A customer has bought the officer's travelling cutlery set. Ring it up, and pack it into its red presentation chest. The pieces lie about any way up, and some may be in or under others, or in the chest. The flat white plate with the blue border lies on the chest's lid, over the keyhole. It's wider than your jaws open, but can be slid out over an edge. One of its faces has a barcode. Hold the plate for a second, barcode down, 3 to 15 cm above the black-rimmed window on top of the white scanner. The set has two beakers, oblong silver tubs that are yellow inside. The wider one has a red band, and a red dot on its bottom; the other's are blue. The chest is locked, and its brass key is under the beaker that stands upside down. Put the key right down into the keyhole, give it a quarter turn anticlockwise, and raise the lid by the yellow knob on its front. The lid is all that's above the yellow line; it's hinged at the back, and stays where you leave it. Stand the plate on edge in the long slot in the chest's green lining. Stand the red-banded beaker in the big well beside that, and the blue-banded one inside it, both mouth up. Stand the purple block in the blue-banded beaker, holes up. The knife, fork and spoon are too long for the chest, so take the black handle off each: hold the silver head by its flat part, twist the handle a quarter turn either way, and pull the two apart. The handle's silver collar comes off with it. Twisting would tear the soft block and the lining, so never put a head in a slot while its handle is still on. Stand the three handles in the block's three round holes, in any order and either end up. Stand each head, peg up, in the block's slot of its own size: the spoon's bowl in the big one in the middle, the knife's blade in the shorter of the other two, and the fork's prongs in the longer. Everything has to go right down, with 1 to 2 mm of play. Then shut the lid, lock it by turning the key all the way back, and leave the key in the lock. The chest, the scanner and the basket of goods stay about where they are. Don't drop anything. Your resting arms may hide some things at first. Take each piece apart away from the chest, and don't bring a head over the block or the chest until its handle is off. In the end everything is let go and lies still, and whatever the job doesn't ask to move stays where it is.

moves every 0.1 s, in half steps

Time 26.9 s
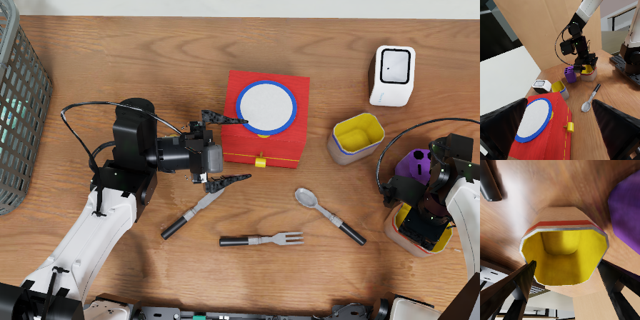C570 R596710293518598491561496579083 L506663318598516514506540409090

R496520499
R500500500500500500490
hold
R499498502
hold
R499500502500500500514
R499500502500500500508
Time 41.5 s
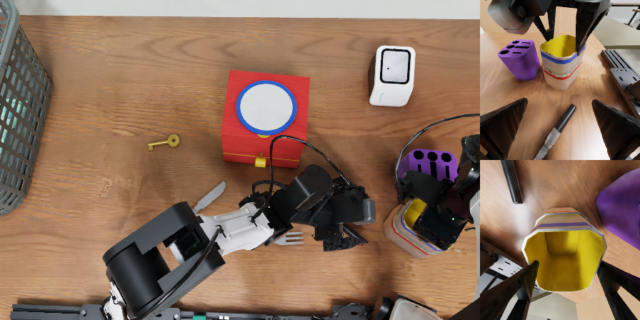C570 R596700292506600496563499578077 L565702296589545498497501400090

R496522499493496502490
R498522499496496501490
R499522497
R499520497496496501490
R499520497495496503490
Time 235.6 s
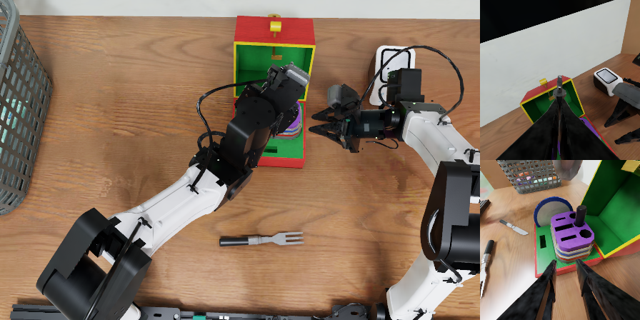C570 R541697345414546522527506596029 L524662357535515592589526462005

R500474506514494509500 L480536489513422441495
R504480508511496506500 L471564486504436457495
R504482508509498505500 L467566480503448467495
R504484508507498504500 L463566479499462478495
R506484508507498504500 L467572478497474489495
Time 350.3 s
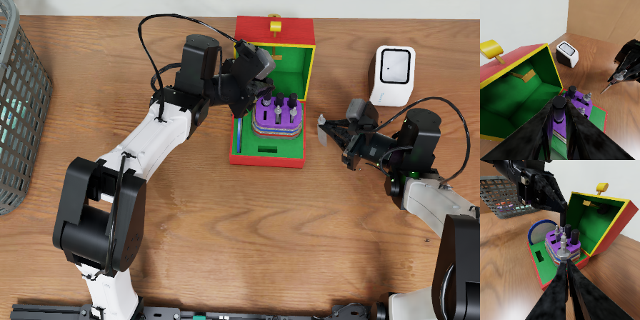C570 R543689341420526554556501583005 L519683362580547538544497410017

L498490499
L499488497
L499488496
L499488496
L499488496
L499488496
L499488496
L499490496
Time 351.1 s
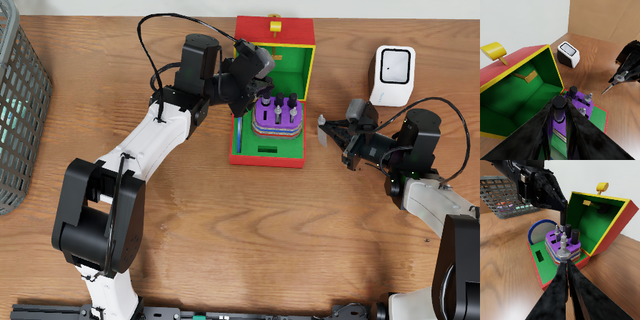C570 R543689341420526554556501583005 L519682362580546539545498411017

L501494496
L501500496
L501504496
L501504496
L502504494
L501510496
L501516496496502499490
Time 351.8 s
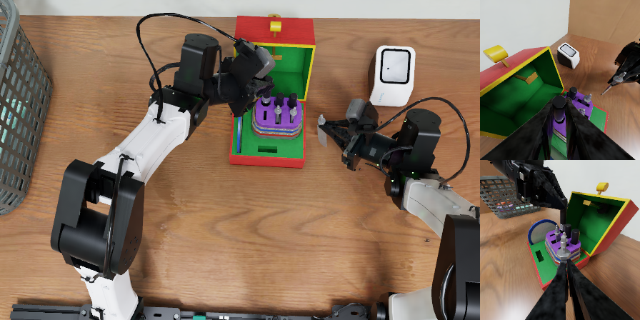C570 R543689341420526554556501583005 L519681362580546539545499411017

L501516498
L503520497
L503524497494502500490
L503530497493502502490
L501534498491502501490
L501538498491502501490
L501542498491502503490
L501546498489502503490
L503550499489502503490
L499554497491502501490
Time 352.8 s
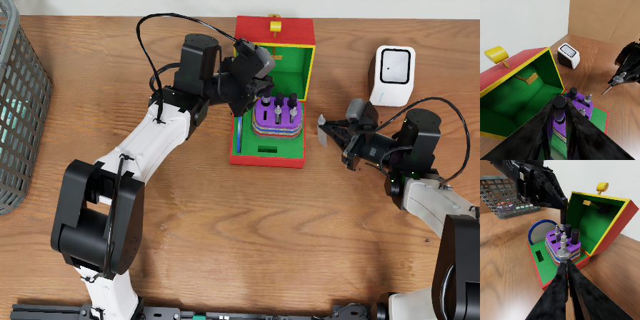C570 R543689341420526554556501583005 L519681362580545540545499411017

L497560497492502499490
L493564496494502500490
L496562492492502499490
L496562494492502499490
L491564495491500501490
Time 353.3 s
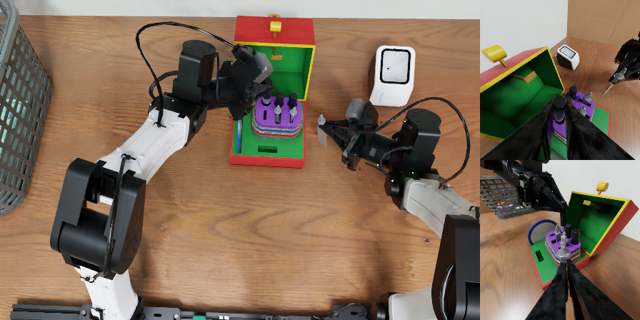C570 R543689341420526554556501583005 L519682362582541540543502410017

L500500500500500500490
L500500500500500500490
hold
L499500504
hold
L499494502
L498490499
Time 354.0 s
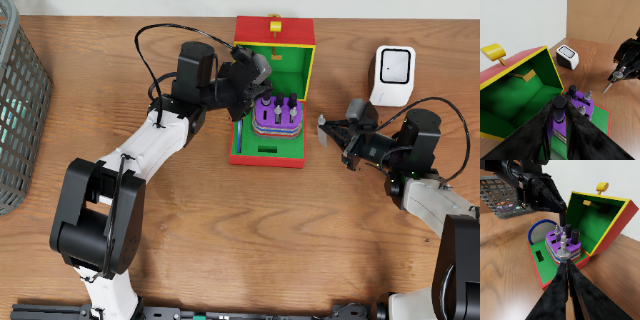C570 R543689341420526554556501583005 L518683362582541540543502410017

L498490499
L498492499
L500506500
L499516502496500501490
L499522502
L499526502495500503490
L499530502493500502490
L499534502492500504490
L501538503491500503490
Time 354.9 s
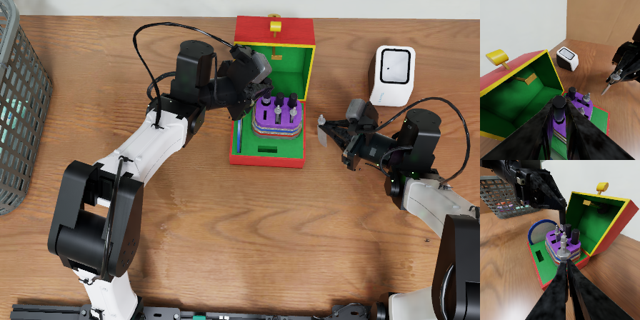C570 R543689341420526554556501583005 L518681361582540540543502410017

L501542504491500503490
L501544504491500503490
L501548504491500503490
L501552504488500504490
L501556504488500504490
L499560504488500504490
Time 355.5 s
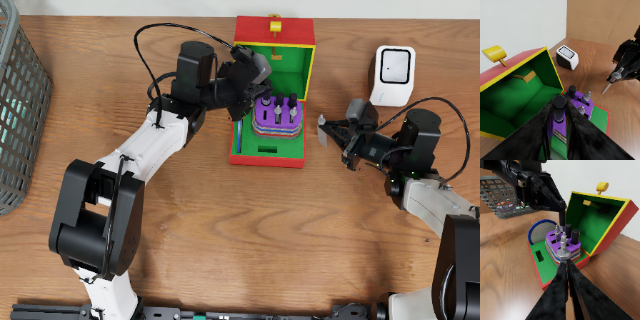C570 R543689341420526554556501583005 L518682361582541540543501410017

L499560502490500505490
L500562500490500505490
L499564497490500505490
L499566497490500505490
L501568498492500506490
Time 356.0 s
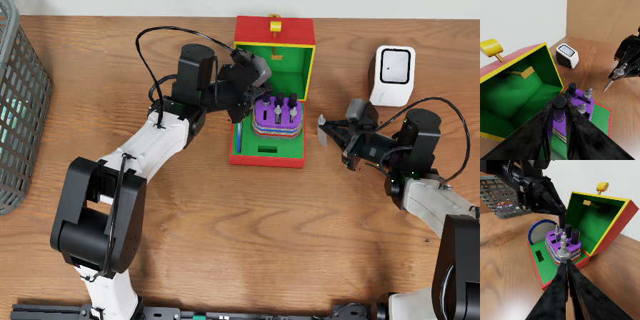C570 R543689341420526554556501583005 L518685361582542540543502410017

L501568498492500506490
L501566498492500506490
L503566499492500506490
L503568499492500506490
L503566499492500506490
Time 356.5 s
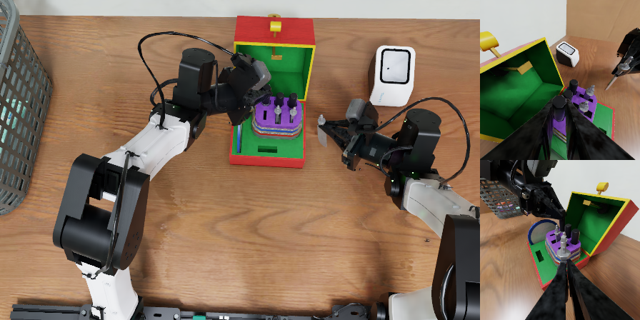C570 R543689341420526554556501583005 L518687361582541540543503410017

L503566499490500505490
L503566499492500506490
L503562497492500506490
L500554500492500506490
L499544502492498504490
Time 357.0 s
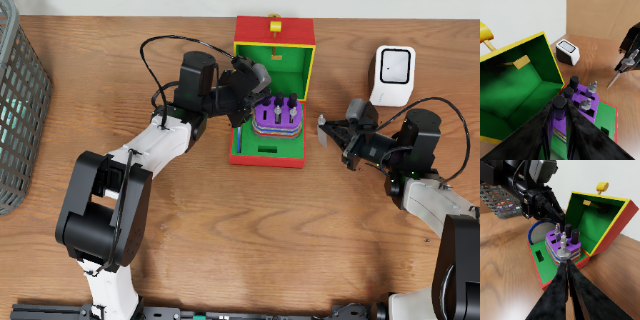C570 R543689341420526554556501583005 L518690361582541540542503410017

L500536506493498502490
L500534506493498502490
L500536506495498503490
L500536506495498503490
L500536506495498503490
L500536506493498502490
L500536506493498502490
L500536506495498503490
L500536506495498503490
L500536506495498503490
L500536506493498502490
L500536506493498502490
L498534506495498503490
L498532506495498503490
L498532506495498503490
L498530506495498503490
L498532506495498503490
L498532506495498503490
L498532506495498503490
L498532506495498503490
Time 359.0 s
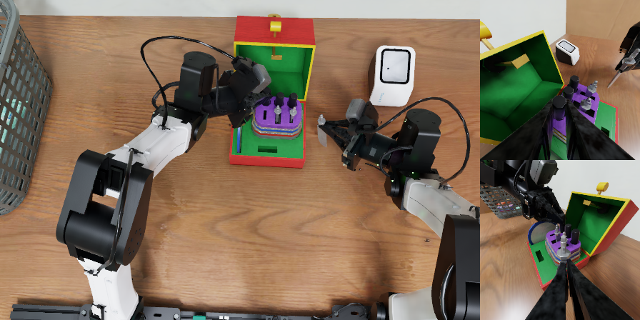C570 R543689341420526554556501583005 L518690361582541539542503409017

L498530506495498503490
L500500500500500500490
L500500500
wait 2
L500500500500500500514
L500500500500500500510
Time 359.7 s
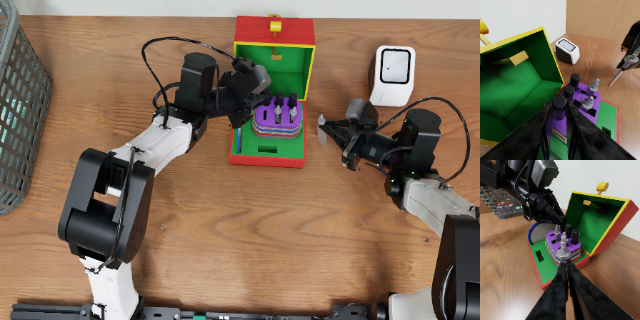C570 R543689341420526554556501583005 L518691362582541539542503409022

L500500500500500500507
hold
hold
hold
R494472504501506496495 L482484490
R489444509503514492495 L466466482
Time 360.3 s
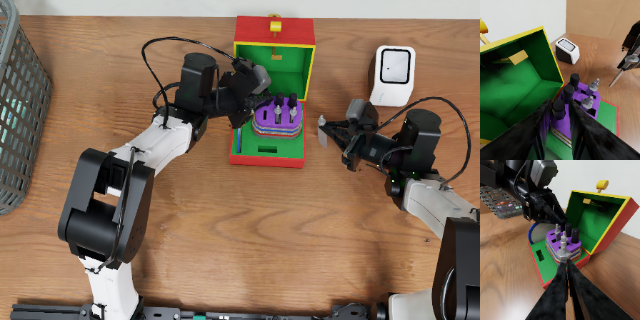C570 R543688340421528554557502582005 L518692361582543539542501409026

R472410527509530486495 L434458459500506500500
R458388545514544484495 L404452447503512499500
R458390556516558489495 L395468435505520497500
R470400558518572496495 L403486430508526496500
R481416551516578508496 L429498434508528494500
